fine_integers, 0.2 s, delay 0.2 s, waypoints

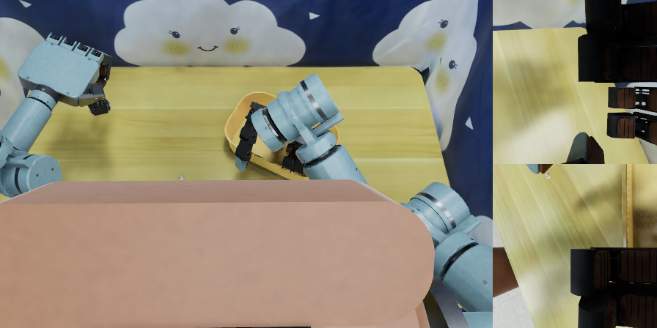R 386 -64 83, -61 46 -65, -27 64 72, 144, tips -78 -43 123, -126 -205 90, -100 -216 87, -14 -81 61, 5 -92 52. L 508 274 167, 2 15 -99, 100 9 4, 21, tips -72 82 101, -70 109 105, -48 122 106, -12 82 60, 8 91 52. Camera 8 -14 846, 44 -2 -90, -1 -100 1
38648,-6359,8259,6943,-23692,-9175,14434,-7766,-4319,12346,-12643,-20529,9002,-10004,-21639,8710,-1408,-8139,6144,534,-9171,5165,50769,27365,16703,-20489,-22554,-1963,2080,-7210,8198,10062,-6999,10942,10545,-4812,12227,10601,-1206,8184,5960,827,9127,5188

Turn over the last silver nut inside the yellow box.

38603,-5788,7936,6994,-23681,-9174,14496,-7695,-4364,12326,-12676,-20574,8946,-10000,-21632,8717,-1409,-8144,6156,537,-9212,5285,50692,27320,16669,-20598,-22534,-1892,2211,-7138,8267,9967,-6944,10797,10460,-4776,12125,10553,-1212,8247,6106,829,9164,5297
